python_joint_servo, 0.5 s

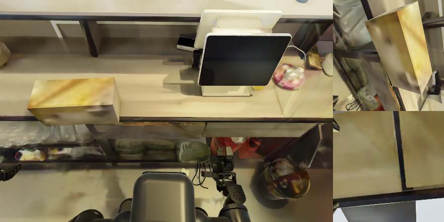R joints 20 -1 -23 -86 83 -29 -38, 426 -338 -137, 94 1 33, -33 -13 94, 95. L joints 52 54 97 -122 34 67 -83, 260 534 191, 70 -41 -59, -49 -87 2, 105. Camera -2 2 958, 51 -3 -86, -1 -100 2
right.servo_j([0.342, -0.022, -0.409, -1.508, 1.456, -0.507, -0.666])
right.gripper.move(0.095)
left.servo_j([0.905, 0.947, 1.687, -2.134, 0.591, 1.171, -1.457])
left.gripper.move(0.105)

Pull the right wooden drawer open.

right.servo_j([0.032, -0.093, -0.163, -1.009, 1.571, -0.199, -0.980])
right.gripper.move(0.094)
